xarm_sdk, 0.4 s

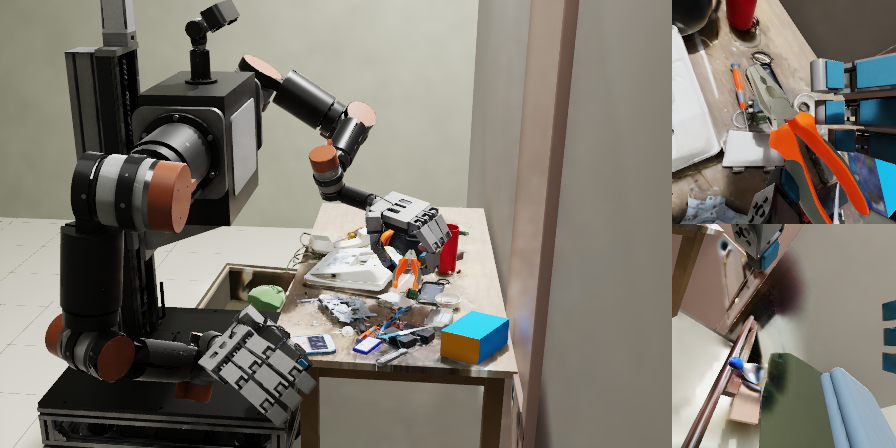R 278 -479 112, 75 1 -66, -2 100 -1, 141, tips -101 -35 149, -163 -200 128, -135 -219 124, -106 -237 123. L 465 58 113, 12 13 -98, 99 -7 11, 28, tips -102 61 138, -106 126 140, -64 116 124, -31 117 105. Camera 477 -1714 864, -10 93 -34, 99 10 0
right.set_servo_cartesian([278.3, -479.1, 112.4, -179.2, 48.6, -178.4])
right.set_gripper_position(845)
right.move_thumb(-100.9, -34.8, 149.3)
right.move_index(-163.3, -199.8, 127.5)
right.move_middle(-135.2, -219.5, 124.2)
right.move_ring(-105.5, -237.2, 122.6)
left.set_servo_cartesian([464.9, 58.5, 112.8, 173.4, -7.8, 86.7])
left.set_gripper_position(164)
left.move_thumb(-101.6, 60.8, 138.5)
left.move_index(-105.8, 125.9, 139.6)
left.move_middle(-64.2, 116.3, 124.4)
left.move_ring(-31.0, 117.0, 104.8)

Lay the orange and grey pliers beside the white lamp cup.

right.set_servo_cartesian([278.4, -478.9, 112.4, -179.2, 48.7, -178.5])
right.set_gripper_position(843)
right.move_thumb(-101.3, -34.7, 149.3)
right.move_index(-163.0, -199.3, 127.8)
right.move_middle(-135.3, -219.7, 124.1)
right.move_ring(-105.3, -236.9, 122.8)
left.set_servo_cartesian([486.2, 72.7, 111.7, 173.3, -7.8, 90.8])
left.set_gripper_position(150)
left.move_thumb(-102.3, 60.4, 138.6)
left.move_index(-106.3, 126.7, 139.8)
left.move_ring(-30.9, 116.9, 104.6)
